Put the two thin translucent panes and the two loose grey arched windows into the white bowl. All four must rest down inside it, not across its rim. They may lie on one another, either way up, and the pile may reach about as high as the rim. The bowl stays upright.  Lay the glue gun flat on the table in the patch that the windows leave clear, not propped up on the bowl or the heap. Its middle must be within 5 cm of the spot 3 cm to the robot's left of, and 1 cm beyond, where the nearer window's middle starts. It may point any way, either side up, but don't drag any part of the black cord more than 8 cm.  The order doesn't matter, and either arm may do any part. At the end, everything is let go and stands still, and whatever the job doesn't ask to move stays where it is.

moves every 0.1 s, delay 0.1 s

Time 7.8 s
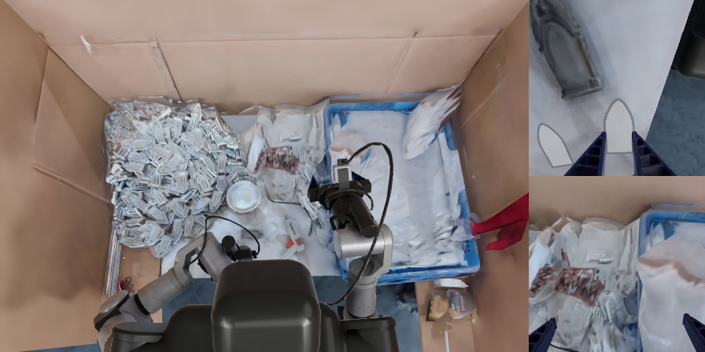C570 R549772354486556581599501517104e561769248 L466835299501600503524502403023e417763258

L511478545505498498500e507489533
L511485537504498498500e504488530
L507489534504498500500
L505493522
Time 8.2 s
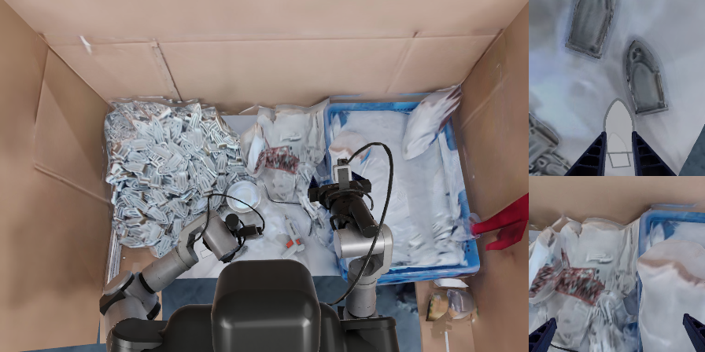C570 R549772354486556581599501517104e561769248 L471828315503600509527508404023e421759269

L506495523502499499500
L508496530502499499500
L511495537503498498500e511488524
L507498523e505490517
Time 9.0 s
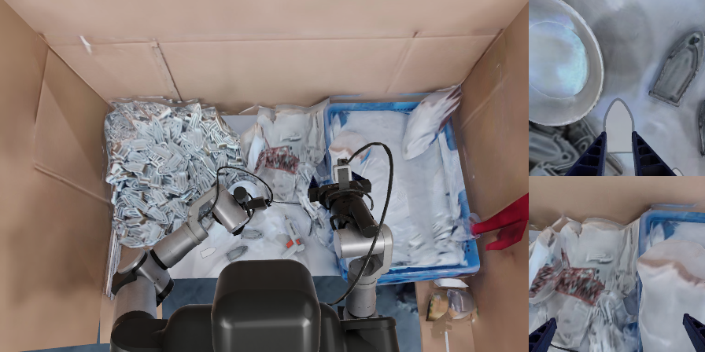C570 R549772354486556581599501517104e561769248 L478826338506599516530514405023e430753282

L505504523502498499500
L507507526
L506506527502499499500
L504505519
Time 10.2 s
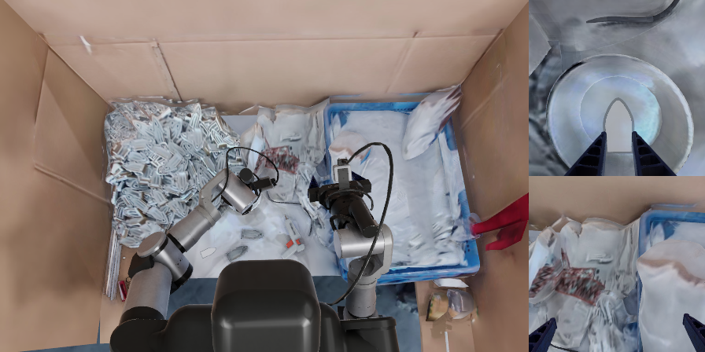C570 R549772354486556581599501517104e561769248 L482833354507597522533519408023e442747289

L502504503e501495504
L501504502e499495505
L498502503
L498501501
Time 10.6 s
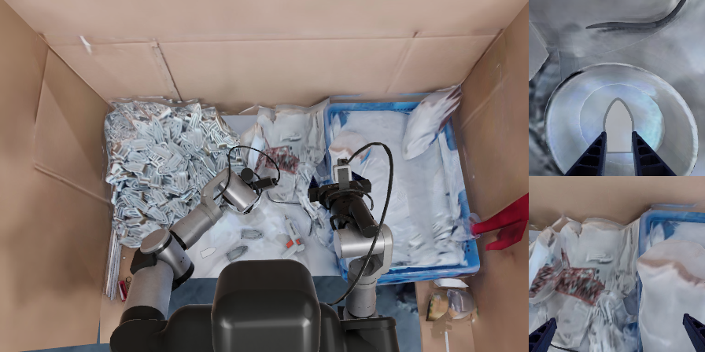C570 R549772354486556581599501517104e561769248 L483835355507597522533519407023e443746291

hold
hold
hold
L500500500501500499514
L500499500501500499511
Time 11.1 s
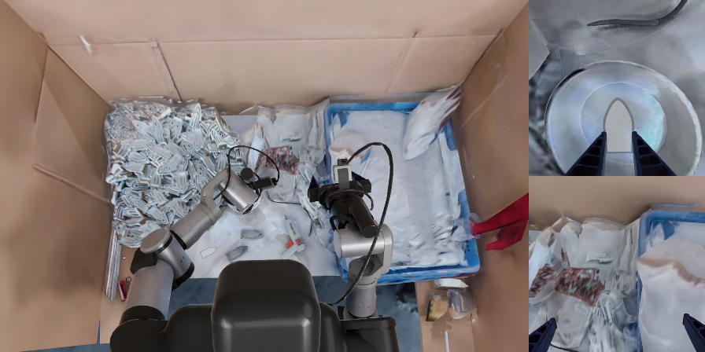C570 R549772354486556581599501517104e561769248 L483834355508597523533519408026e442746291

L494489492498499500507
L490478484496498501500
L486481477496498501500
L485489471496499500500
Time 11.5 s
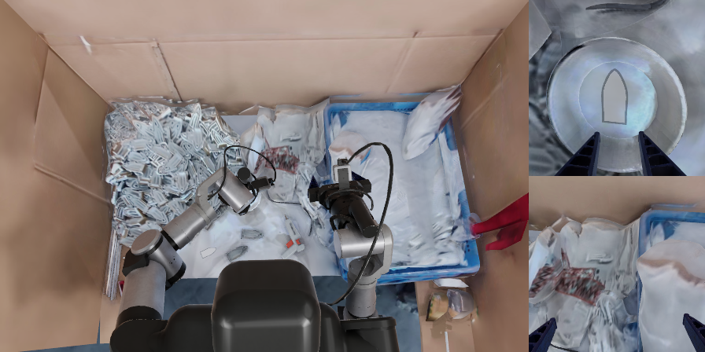C570 R549772354486556581599501517104e561769248 L479828350506598519535516408034e435746289

L482493468496498501500
L483496469496498501500
L484500468496499500500
L481503467496498500500
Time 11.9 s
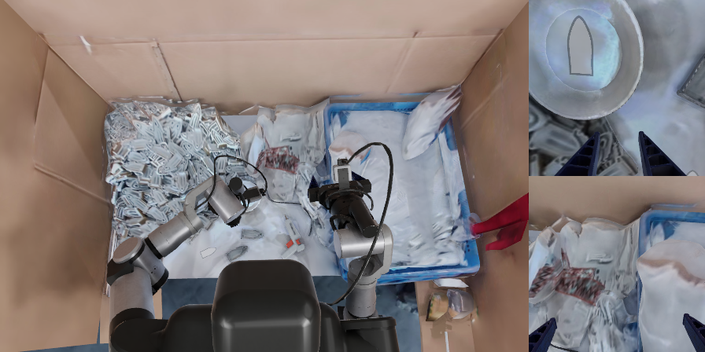C570 R549772354486556581599501517104e561769248 L471827337504599513537511408034e425748285

L489502480497499500500
L490504481497499501500
L485506475497498501500
L480510468496498501500
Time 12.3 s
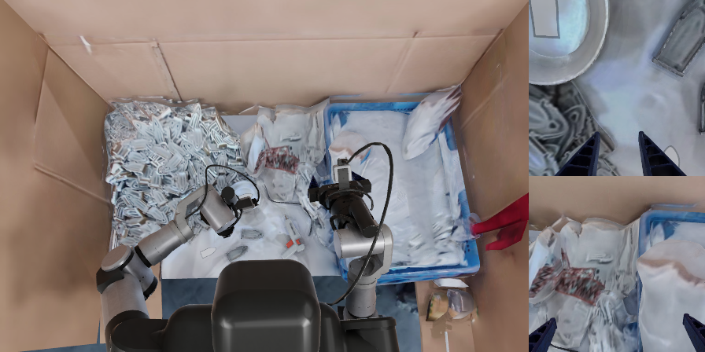C570 R549772354486556581599501517104e561769248 L465828328503600509540507408034e419750280

L488506480497499501500
L490507481497499500500
L488509479497499500500
L486511477497498501500
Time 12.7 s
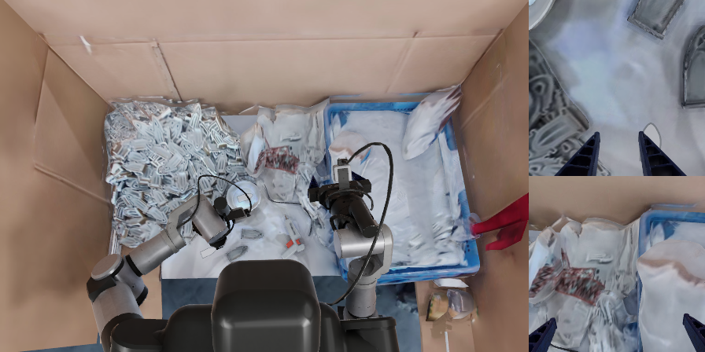C570 R549772354486556581599501517104e561769248 L459832319502600505541503409034e413751275

L492507484
L493506487499500500500
L493505489498500500500e492498496
L493505490
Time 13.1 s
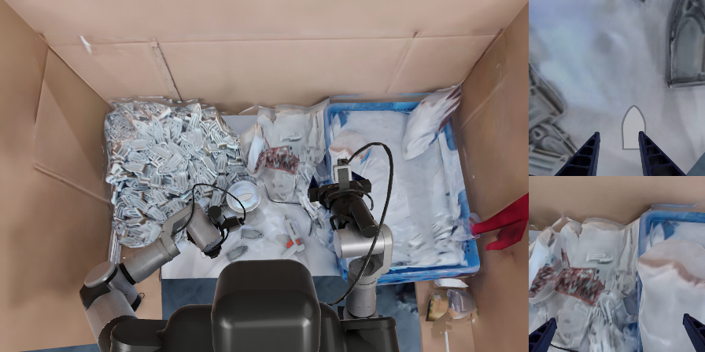C570 R549772354486556581599501517104e561769248 L456834313501600502542501409034e410752271

L495504493
L496504494
L497503495499499501500
L497503495
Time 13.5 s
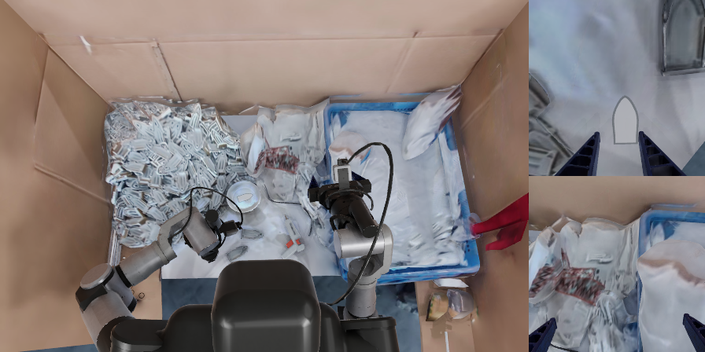C570 R549772354486556581599501517104e561769248 L454835311501600501542501409034e408752270

L497503495
L497503495
L496503496
L498502498
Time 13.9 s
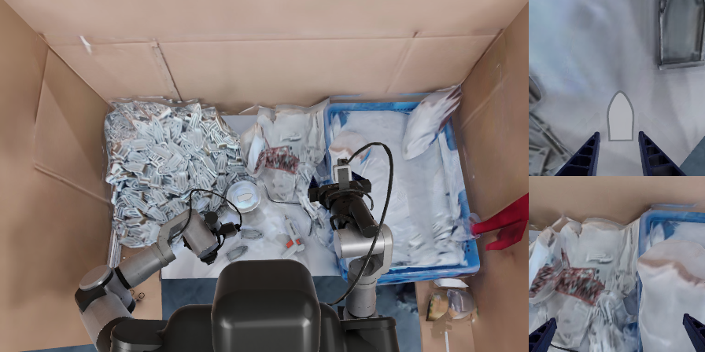C570 R549772354486556581599501517104e561769248 L453836309501600501542500409034e407752269

hold
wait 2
L499504500500499500506
L499507500499499500506
L500508498
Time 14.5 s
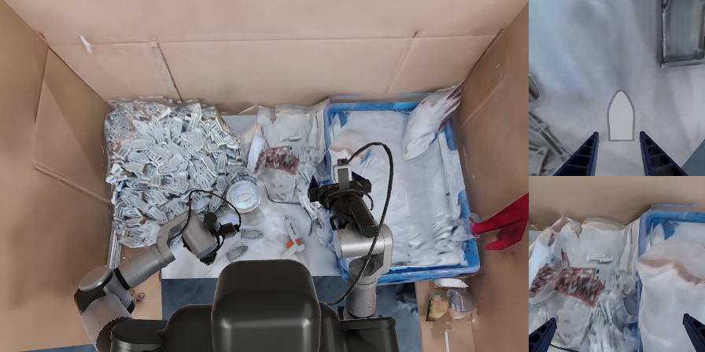C570 R549772354486556581599501517104e561769248 L453838309500600500543500410039e407752269

L500506499
L500504499
L500504499
L501505499
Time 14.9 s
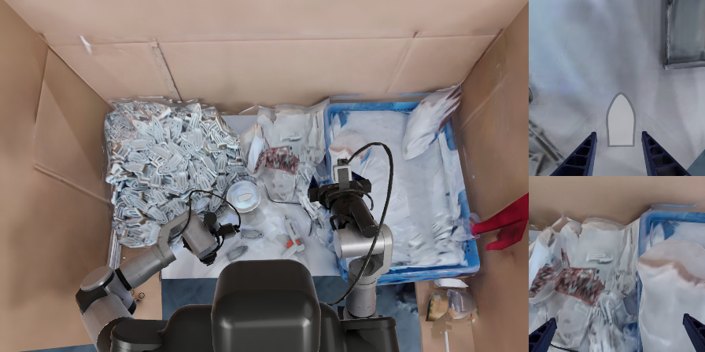C570 R549772354486556581599501517104e561769248 L453840309500600500543500410039e408753269

L500506499
L500505499
L500503499
hold
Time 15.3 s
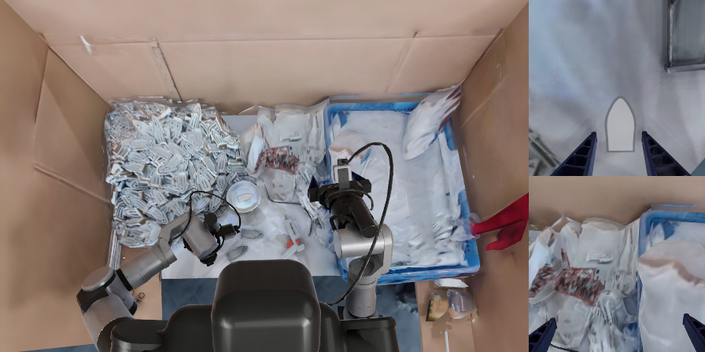C570 R549772354486556581599501517104e561769248 L453841309500600500543500410039e408753269

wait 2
L501501500500500500494
L501501500500500500494
L501501499499500500488
L501501498499500500488
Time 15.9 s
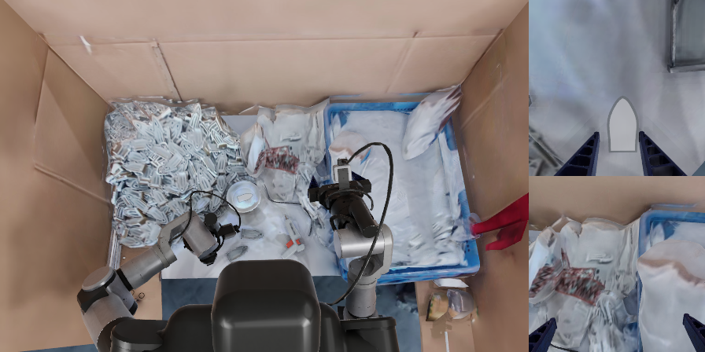C570 R549772354486556581599501517104e561769248 L452841309500600500543500410031e408753269

L501501497499500500488
L501501497499500500488
L501501497499500500488
L501501498500500500494
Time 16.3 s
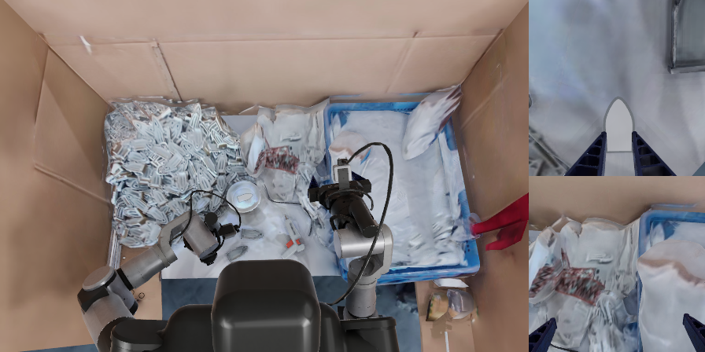C570 R549772354486556581599501517104e561769248 L452841309500600500543500410023e409753269

L501501498500500500494
L507492508501502500494
L513482518502503499504
L522472533504505499500
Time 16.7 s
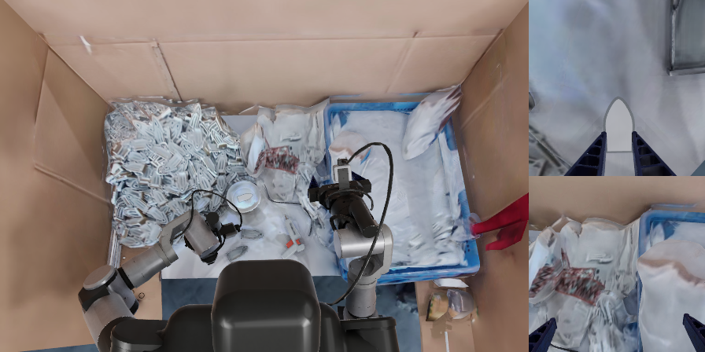C570 R549772354486556581599501517104e561769248 L455838312500600501542501409023e411752272

L525469540505506499500
L524476538505506499500
L519484532504504499500
L518488529503504499500
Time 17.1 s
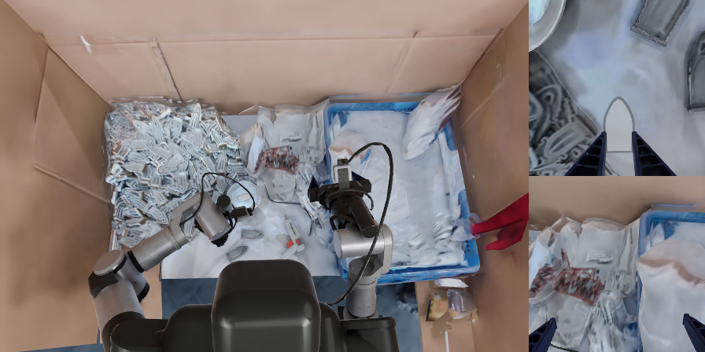C570 R549772354486556581599501517104e561769248 L464828326502600508534507406023e417749280

L512492520502503500500
L512496520502502500500
L516498526503504500500
L519497532504505499500
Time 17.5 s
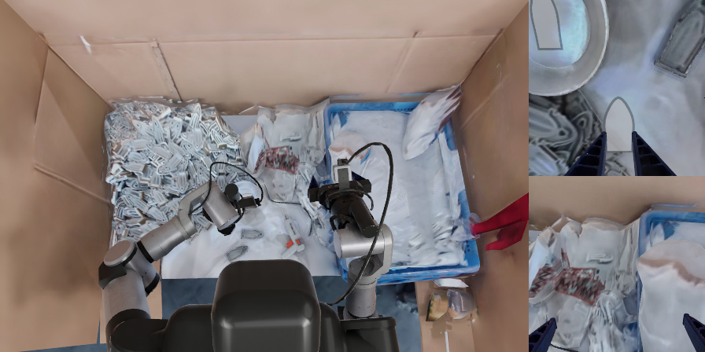C570 R549772354486556581599501517104e561769248 L471826336503599511530510405023e424747285

L511498520502502500500
L511502519502502500500
L514505523503503499500
L514505524503503499500
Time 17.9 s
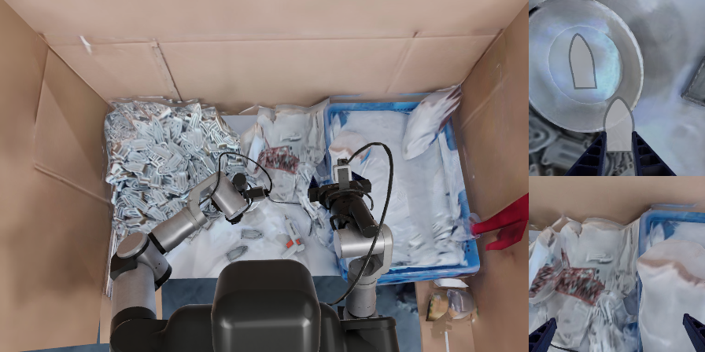C570 R549772354486556581599501517104e561769248 L478827345505599515525514404023e431745289

L508504516
L506506511501501501500
L505509508501502500500
L504509507
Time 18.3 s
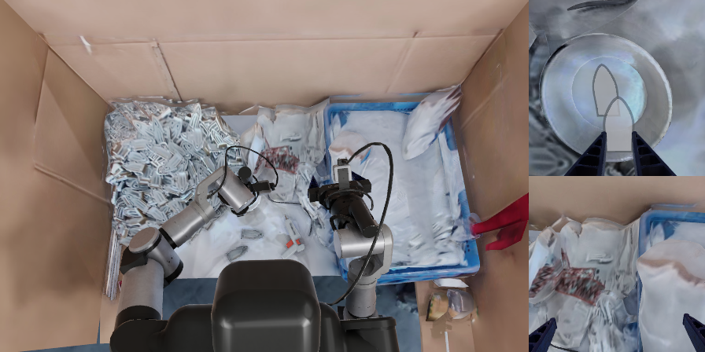C570 R549772354486556581599501517104e561769248 L481829351506598517523516404023e438744291

L503507506501501500500
L504505504
L502505502
L501505503501501500500
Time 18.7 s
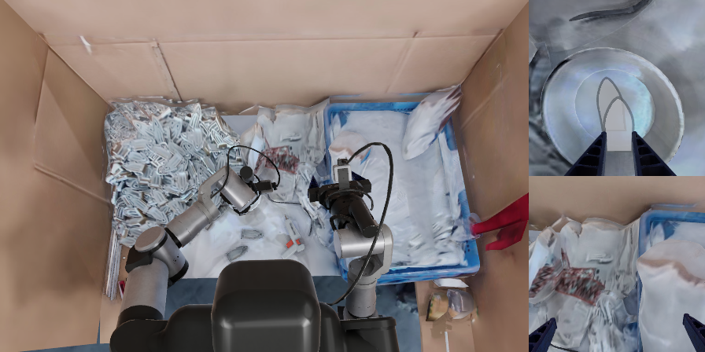C570 R549772354486556581599501517104e561769248 L482832352506598518522516404023e441744292

L501505502
L502505501
L502506501500501500500
L501503501e500495504
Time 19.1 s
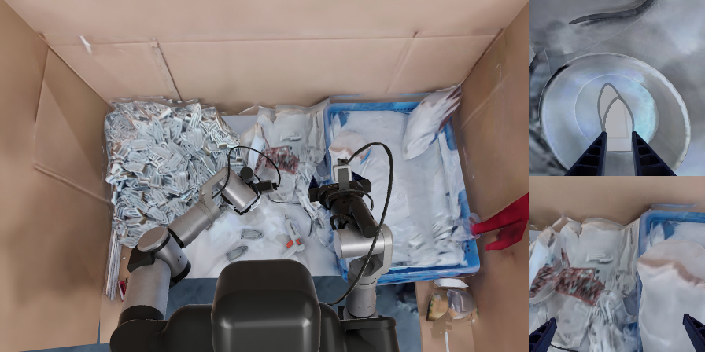C570 R549772354486556581599501517104e561769248 L482834353507598519521517404023e442744292

Le498495503
L498499502
hold
hold
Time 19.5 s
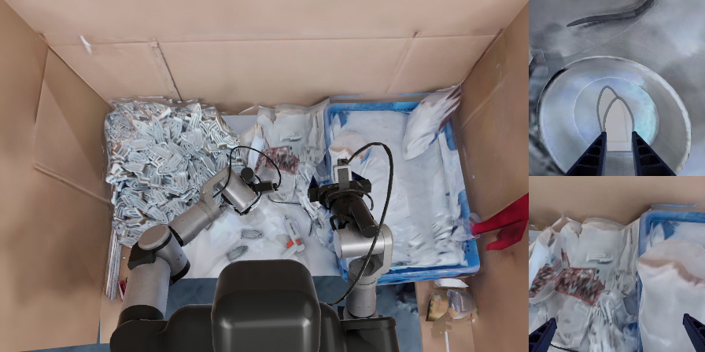C570 R549772354486556581599501517104e561769248 L482834353506598519521517404023e442743292

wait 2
L500500501501500500514
L500499501500500500511
L502487492497503501507
L504475485495506502500
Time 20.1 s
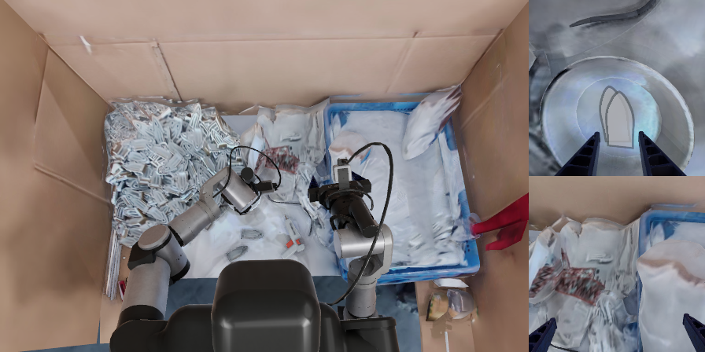C570 R549772354486556581599501517104e561769248 L482833353506598518520517403034e441743292

L510480477495508502500
L511491469495508502500
L512497463494508502500
L510504466494507502500
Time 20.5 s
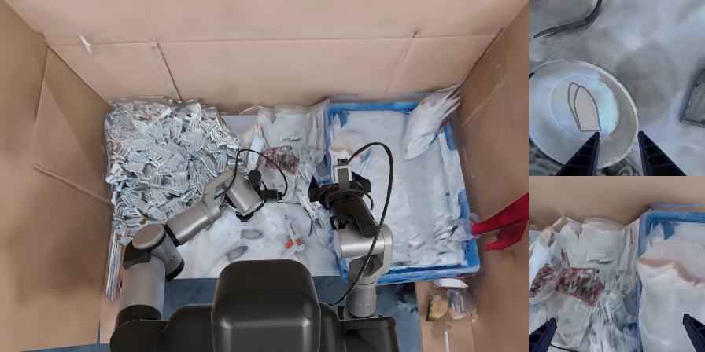C570 R549772354486556581599501517104e561769248 L486827341504599510507509401034e439743293

L509509470495506502500
L507511473496505502500
L506508481497503501500
L504507486498502501500
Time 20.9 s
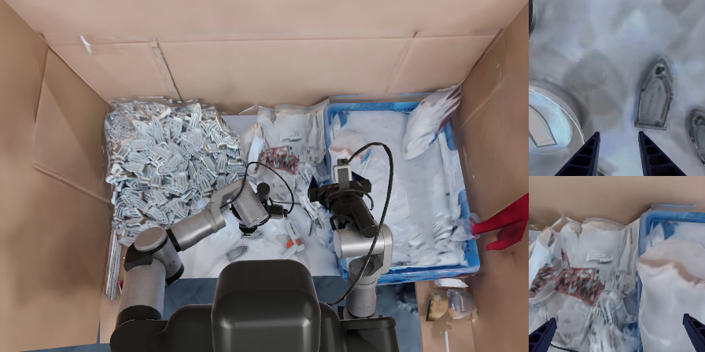C570 R549772354486556581599501517104e561769248 L488830331502600504500504400034e439745291

L504507488498502501500
L503508488498502501500e502499501
L502507490498502501500e501498502
L500504494
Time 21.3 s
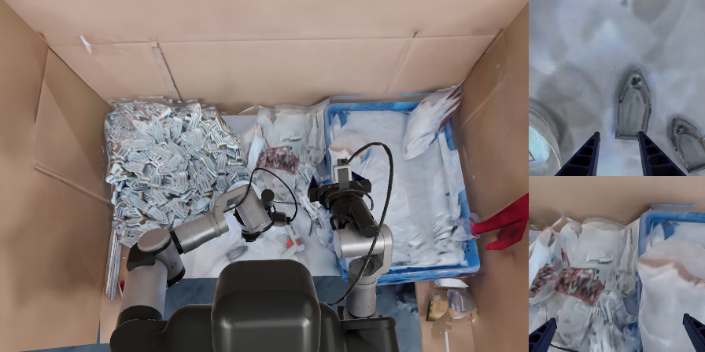C570 R549772354486556581599501517104e561769248 L490833327501600502498502400034e440745291

L501503495
L502504494499501500500
L502505494
L501504494
